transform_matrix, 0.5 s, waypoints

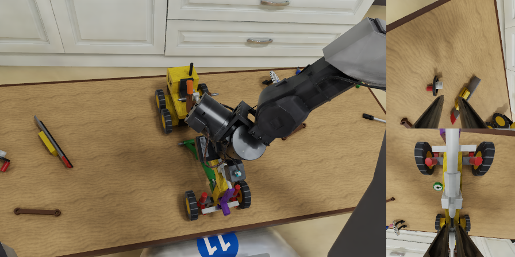R 286 4 438, 52 1 -86, -9 99 -4, 11. L 404 479 381, 14 -39 -91, 82 -47 32, 24. Camera -39 181 992, 54 -20 -81, -19 -97 12
right matrix: -0.852 -0.092 0.515 0.286 -0.101 0.995 0.011 0.004 -0.513 -0.043 -0.857 0.438; gripper: 0.011
left matrix: 0.552 0.823 0.136 0.404 0.794 -0.468 -0.388 0.479 -0.256 0.322 -0.911 0.381; gripper: 0.024

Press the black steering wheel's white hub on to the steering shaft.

right gripper: 0.000
left matrix: 0.563 0.819 0.108 0.391 0.782 -0.486 -0.390 0.500 -0.267 0.304 -0.914 0.366; gripper: 0.025
